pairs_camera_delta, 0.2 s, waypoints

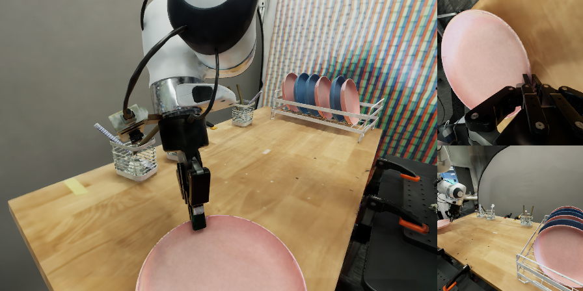R -34 119 340, 16 99 -3, -35 9 93, 5. Camera 319, 3 -91 -42

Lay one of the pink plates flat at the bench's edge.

position x=-24 y=+31 z=+2 rotation rx=-0.9 ry=+0.2 rz=+0.5 grip=-5
